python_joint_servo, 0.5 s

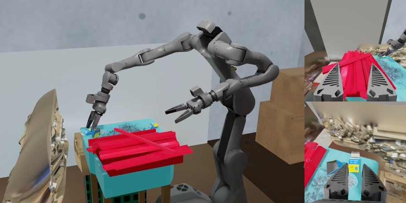R joints 16 -23 -68 -53 86 -56 -23, 727 -139 34, 44 11 -89, 23 -97 -1, 58. L joints 126 -6 -7 -164 -3 17 -8, 350 255 210, 94 0 -33, -1 -100 0, 119. Camera 992 1679 865, -33 -88 -34, -94 35 0
right.servo_j([0.282, -0.404, -1.188, -0.919, 1.502, -0.980, -0.397])
right.gripper.move(0.058)
left.servo_j([2.206, -0.108, -0.126, -2.866, -0.049, 0.296, -0.143])
left.gripper.move(0.119)

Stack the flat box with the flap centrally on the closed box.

right.servo_j([0.306, -0.322, -1.239, -0.765, 1.436, -0.932, -0.285])
right.gripper.move(0.019)
left.servo_j([2.211, -0.076, -0.133, -2.865, -0.069, 0.293, -0.117])
